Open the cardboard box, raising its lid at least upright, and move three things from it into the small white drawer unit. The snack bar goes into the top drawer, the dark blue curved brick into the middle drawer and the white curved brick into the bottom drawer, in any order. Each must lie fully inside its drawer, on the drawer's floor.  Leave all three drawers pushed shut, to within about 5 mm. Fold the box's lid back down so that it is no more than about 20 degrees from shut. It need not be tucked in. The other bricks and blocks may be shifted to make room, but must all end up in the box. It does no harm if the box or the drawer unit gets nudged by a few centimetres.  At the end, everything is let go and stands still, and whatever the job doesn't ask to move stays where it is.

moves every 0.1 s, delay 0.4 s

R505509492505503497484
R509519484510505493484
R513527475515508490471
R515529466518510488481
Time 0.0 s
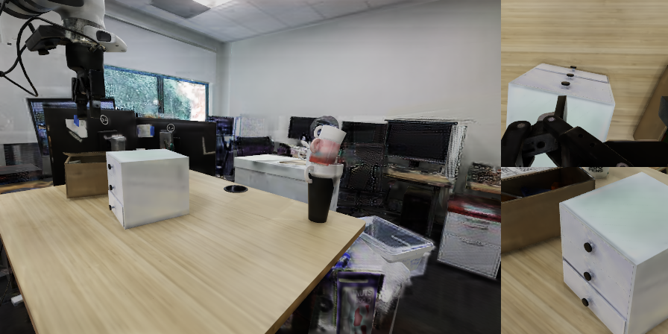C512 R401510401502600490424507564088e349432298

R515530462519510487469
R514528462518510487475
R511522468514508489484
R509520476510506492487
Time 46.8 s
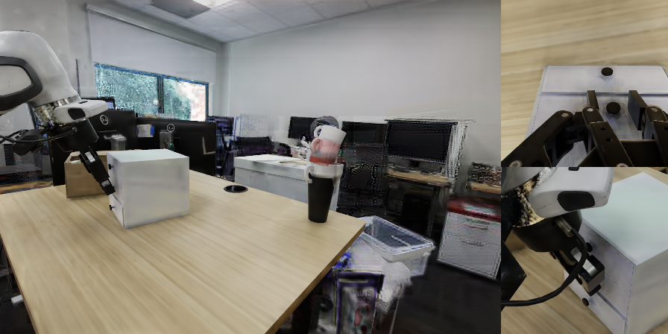C512 R416551393529593524437500577034e339434296

R500499500500500500487
R500499500500500500487
hold
hold
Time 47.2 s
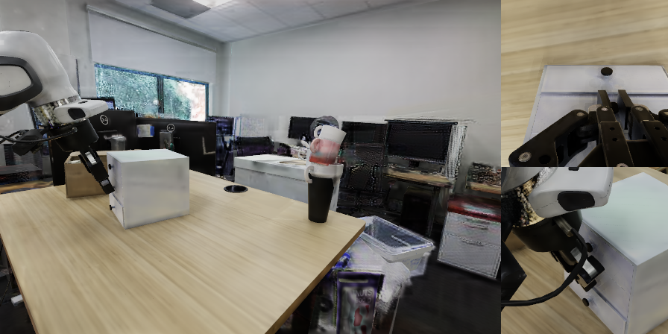C512 R416551393529593524437500577014e338434295

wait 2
R489499491498500502490
R478499482496500505490
R478499482496500505490
R472499477495500506490
R471499476496500507490
R470499475496500508490
R476499481497500507490
R478499483498500506490
R480499485499500506490
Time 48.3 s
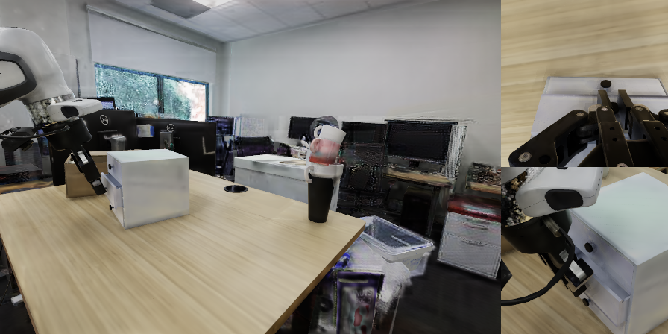C512 R411551388526595519436502577014e336436291

R480499486499500506490
R481499488499500506490
R482499489499499506490
R482499490499499506490
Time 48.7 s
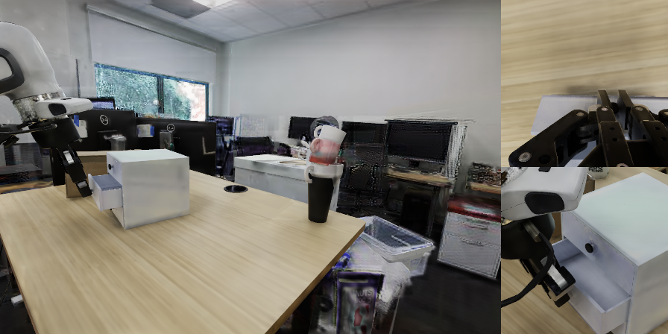C512 R406551384523596515437503577014e333438285

R483499490499499506490
R483499491500499506490
R485499493500499506490
R487499495501499505490
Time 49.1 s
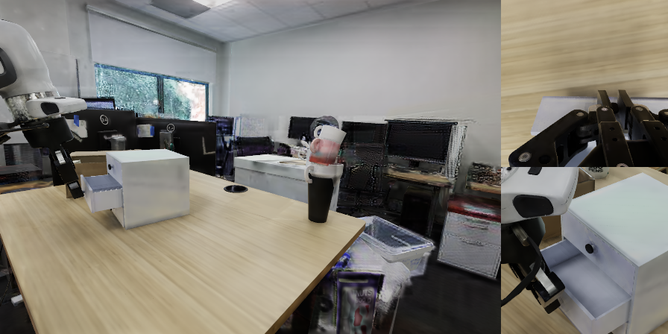C512 R404551382522597514437503577014e332439282

R488499497501499505490
R489499498501499505490
R490499498501499505490
R490499498501499505490
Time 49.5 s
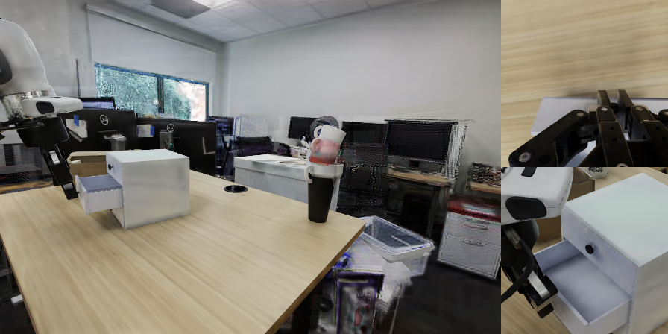C512 R402551380520597512437503577014e331440280

R491499499501499504490
R493499500
R496499501
R498499502
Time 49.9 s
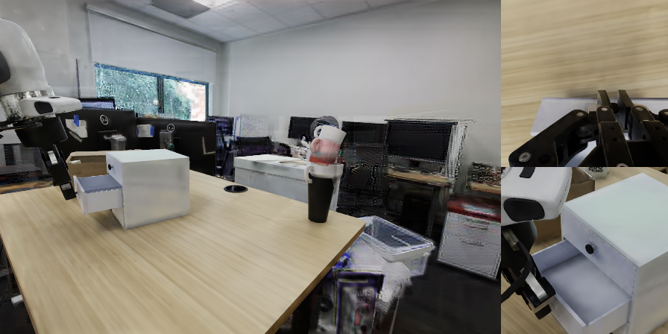C512 R401551379518598512437502578014e331441279

R500499502
R501499502
R501499502
R501499502
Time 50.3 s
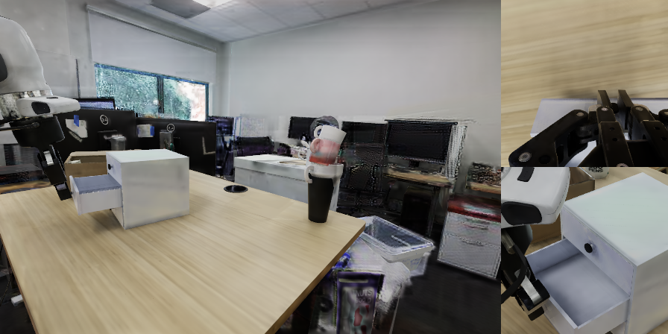C512 R399551379516598513437500578014e331441277

R501499502
R501499502
R501499502
R501499502
R501499502
R501499502500500499522
R501499502500500499522
R501499502500500499521
R501501499500501500513
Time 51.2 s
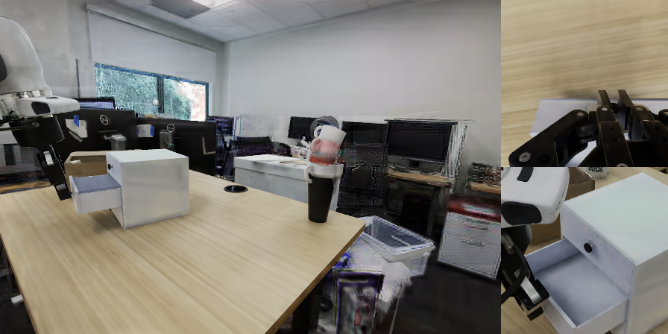C512 R399551379515598513436500577014e331442277

R502503497499501500505
R502504497
R502504497
R502504497
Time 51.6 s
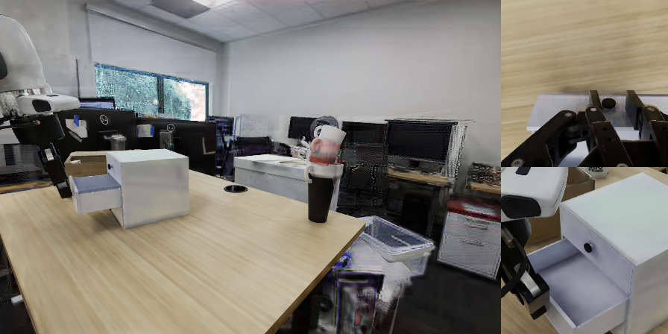C512 R399550380516598514436499576035e331442277

R502504497
R502504497
R502503497
R502501498
R492482495500497499500
R482463492500493498500
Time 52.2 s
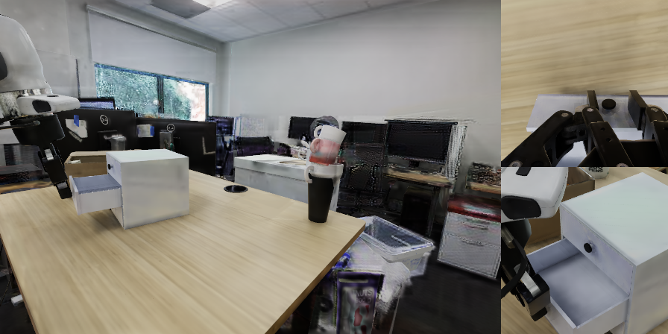C512 R399550380516598514436500576035e331442277

R476443498500485497500
R474429507501479496500
R474432520501474496500
R475442529500472497500
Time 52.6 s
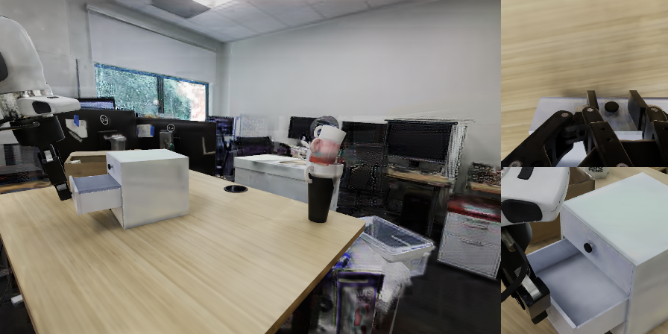C512 R398549378515598512435500576035e330443274

R478461537499473499500
R480475543498475500500
R484486542497479500500
R486493546497480500500
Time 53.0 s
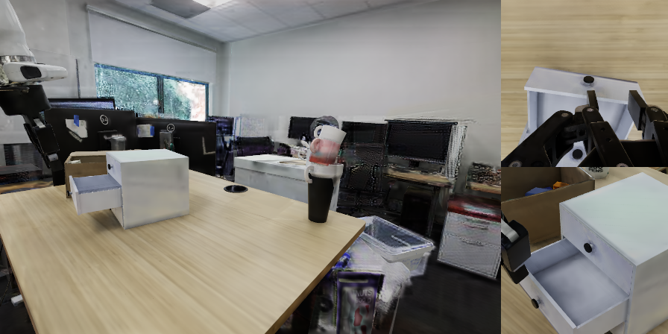C512 R392531383518597518421504561035e329448267

R486496551497480500500
R485498554497480500500
R484498556498480499500
R484498557498479499500
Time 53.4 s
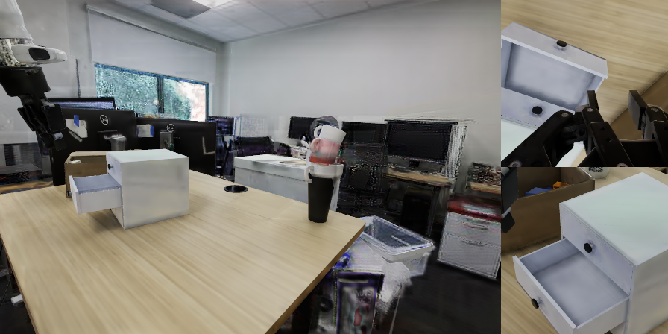C512 R387525394517596521410506543035e334444270

R484498557498479498500
R484498557498479498500
R484498557499480498500
R484498557499480498500
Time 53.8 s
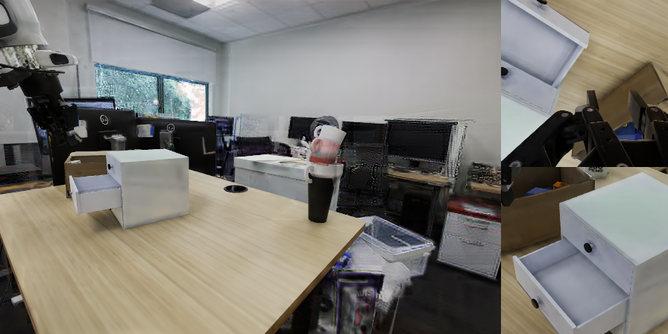C512 R384525407514596522404508527035e341437280

R485500557499480498500
R487501558499479498500
R488502556499480498500
R492504557499479498510
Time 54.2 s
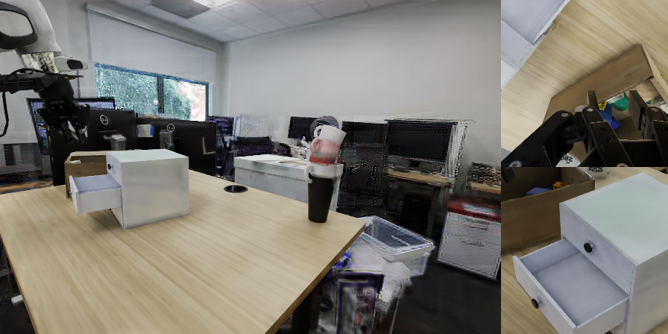C512 R380525422512596524401510509035e348433293

R495507557499479498510
R497507554499480498508
R502511553499480498514
R506514552499480498514
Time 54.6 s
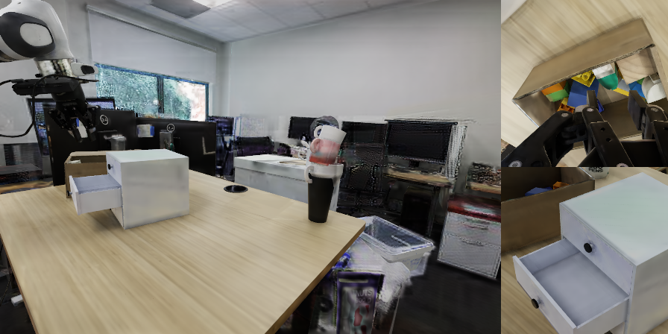C512 R377526436510596525401513490038e353431306

R509515550499481498512
R508511539500486498500
R509509534500488498516
R508507530500489498516
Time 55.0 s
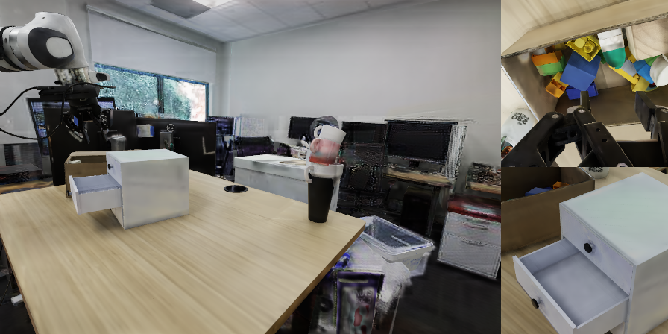C512 R378529447507596526404514474052e358431317

R508505527500489498513
R508504525500490498500
R508504522501491498500
R507503519501493498500
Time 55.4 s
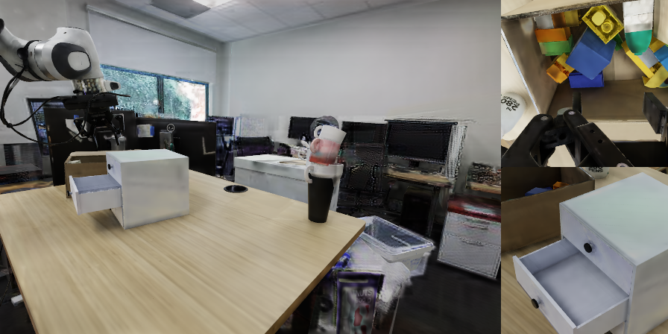C512 R380534457505596526409515462066e363434328

R506503517501494498500
R505502515500494498500
R505501515500494498500
R505501515500494498500
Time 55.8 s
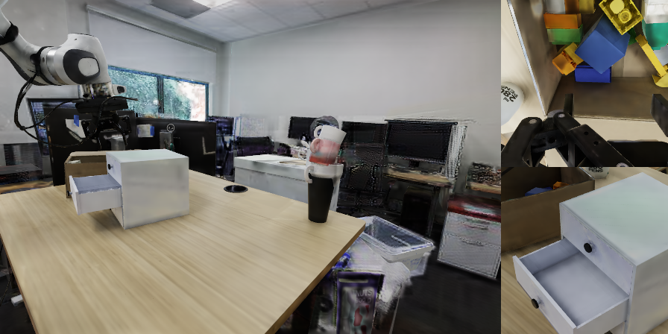C512 R382536462503596526412515455076e365435333

R504500512500495499500
R503499509500496499500
R503498507
R502497506
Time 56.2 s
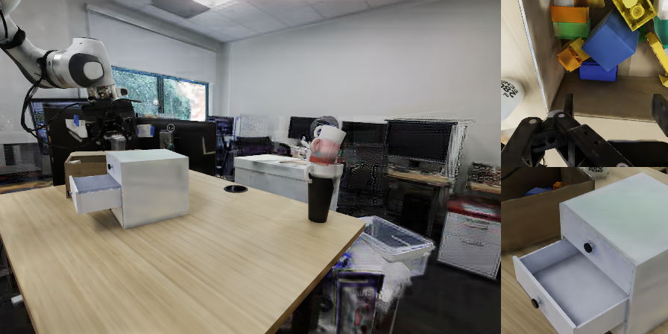C512 R383537465503596526414516451076e366437336

R501497505
R500497505
R500498504
R500499503
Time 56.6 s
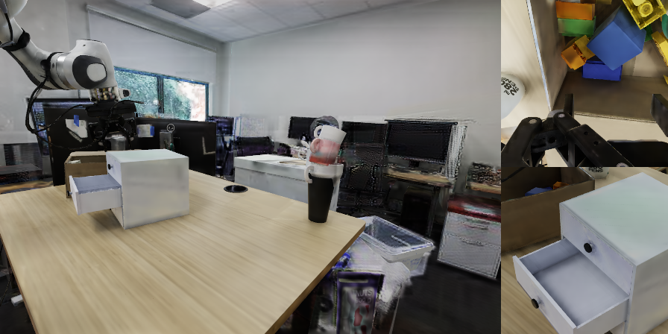C512 R384538466503596526415516450076e367437337

hold
hold
R498500499
R498500498
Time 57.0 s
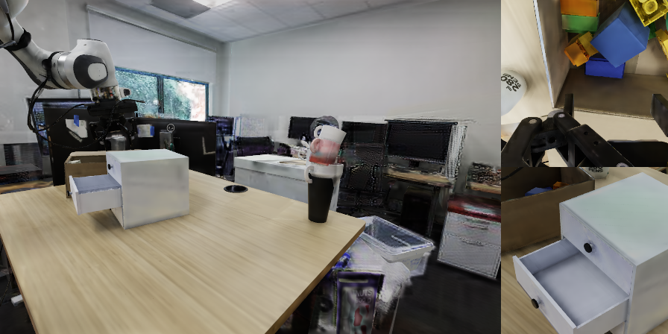C512 R384537467503596527416517448076e367437338

R499500498
hold
hold
hold
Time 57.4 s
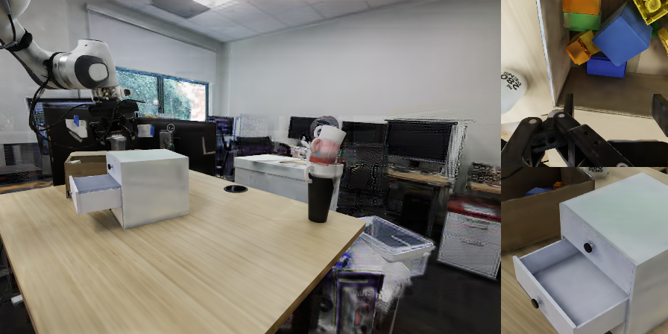C512 R384537468503596527416517448076e367438338

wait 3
R497512505500500497500
R493525511500499495500
R491533515501500494500
R491542518502500496500
R494546518
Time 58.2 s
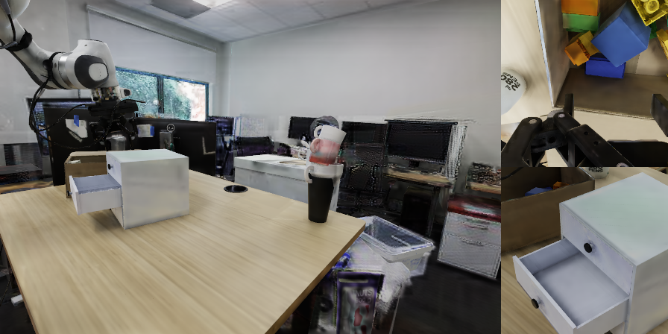C512 R384538467504596526417517447076e367438339

R499546517
R501542515503501501500
R501529513503501501500
R502523512503501501500
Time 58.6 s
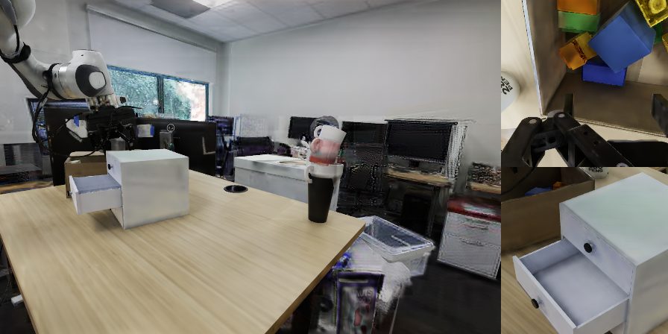C512 R382548470509597525419521446076e368441344

R502518512503502501500
R502512511503502501500
R501512510503502501500
R501512510503501501500
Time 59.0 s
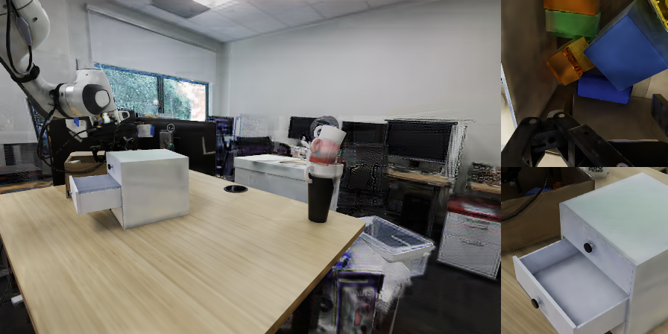C512 R383558471509597524419521445076e370444350

R501512509503501500500
R500511509503501500500
R500511508503501501500
R498511508503501501500
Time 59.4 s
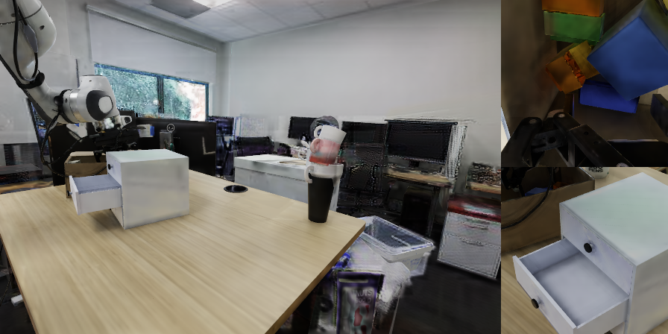C512 R384562472509597524419521446076e371446352

R499511507503501501500
R499510507503501501500
R498507507503501501500
R498505507503502501500
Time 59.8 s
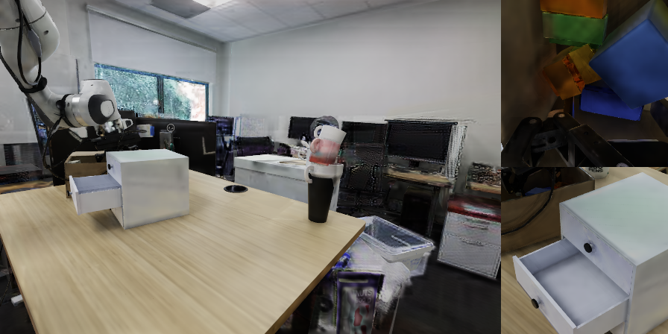C512 R384565473509597524419521445076e371447354

R498502506503502501500
R498501506503501501500
R498501506503501500500
R498501506503501500500
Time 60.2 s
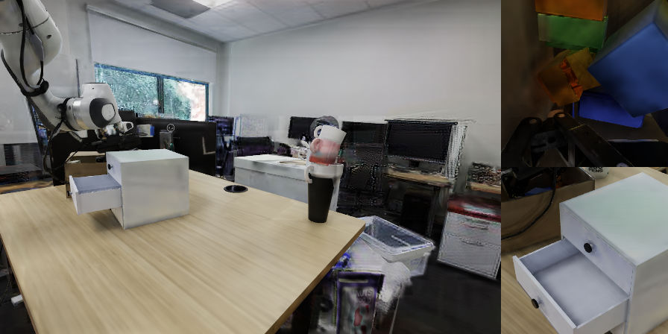C512 R385567473509597524419521445076e372448355

R498502504
R499502503
hold
hold
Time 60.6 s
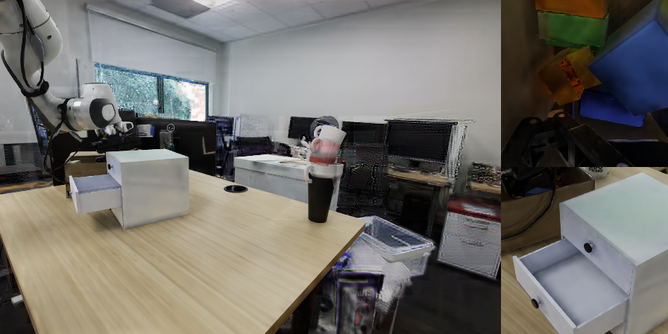C512 R384567474509596525419522446076e372448355

hold
hold
hold
R500500499500500500460
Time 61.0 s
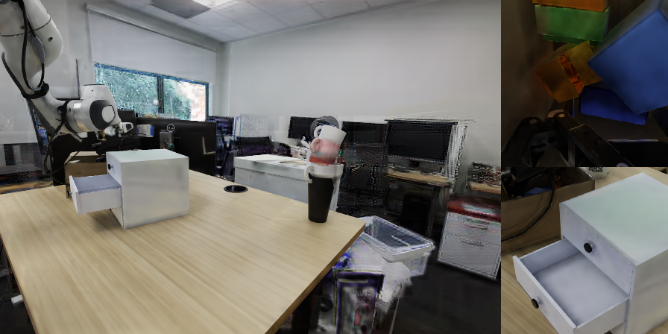C512 R384568475509596527418522447076e372449356

R500500499500500500460
R500500499500500500460
R500500498500500500460
R500500498500500500460
R500500498500500500460
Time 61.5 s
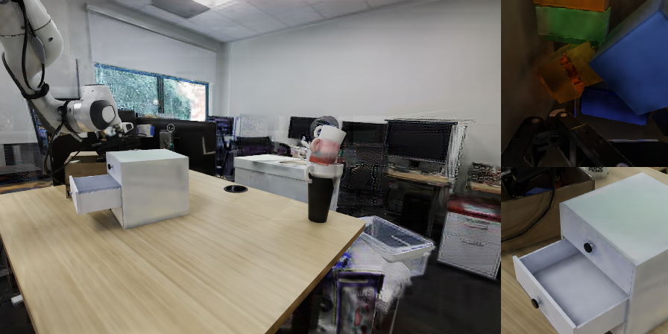C512 R384568475509596527418522447068e372449356

hold
hold
hold
hold
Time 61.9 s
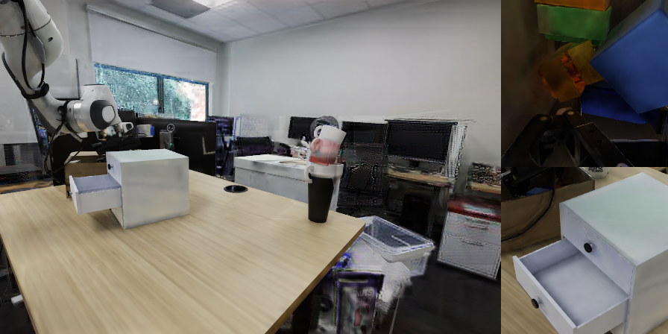C512 R384568475509596527418523447063e372449356

R499490498
R498480498
R498470498
R497461497
R495452493
R493446490
R491438486497500502490
R491431483497499503490
R491427481497498503490
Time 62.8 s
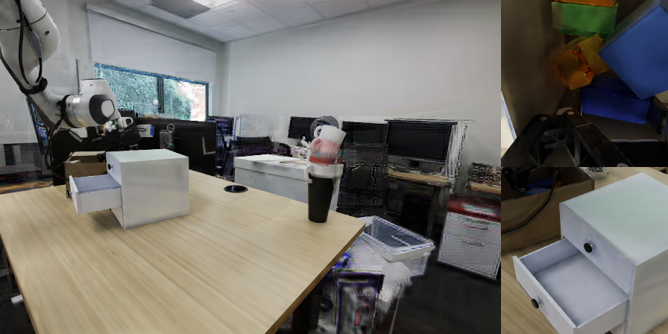C512 R385560476511595529419525448063e371446352

R492425481498498502490
R493446484498498502490
R493468489498498502490
R494488493497497503490
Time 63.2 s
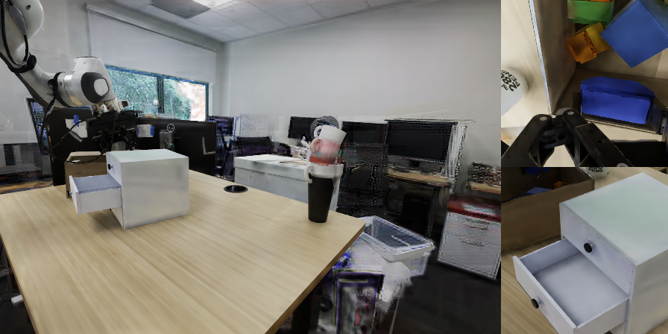C512 R383542473511595528418525449063e368441344

R495499495497497503490
R495502496497497504490
R495501497497497503490
R496500498498497503490
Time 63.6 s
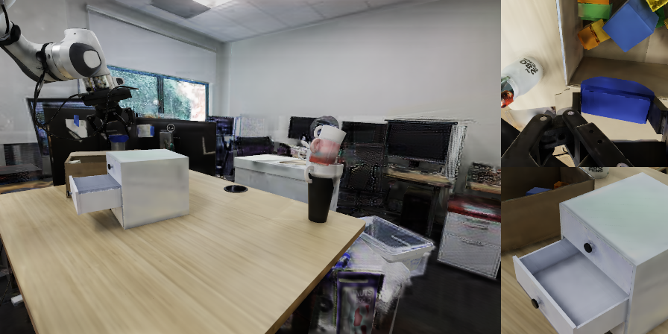C512 R383528470512595529418526450063e365437337

R497499500
R498498501
R500498502
R500498502
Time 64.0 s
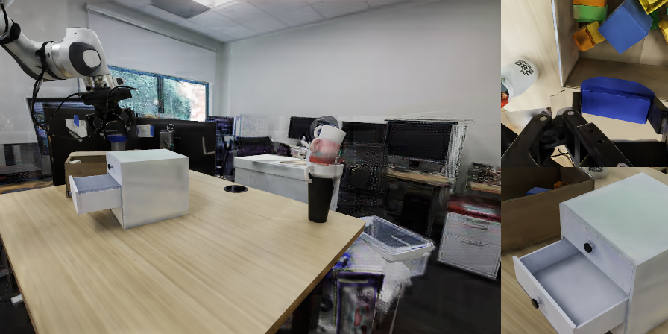C512 R382529469510596527418523448063e365437336

R500498502
hold
hold
hold
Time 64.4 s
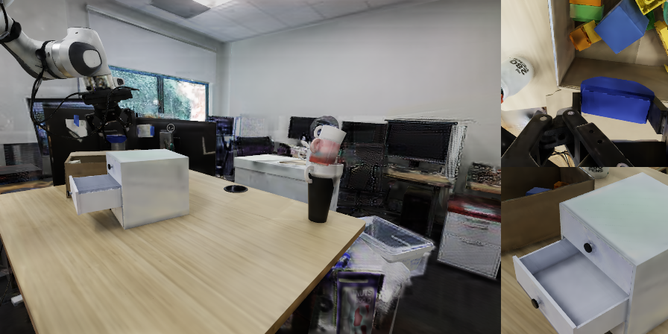C512 R381529469508596527418522447063e365437336

hold
hold
R504500486500508500490
R508498472499516501490
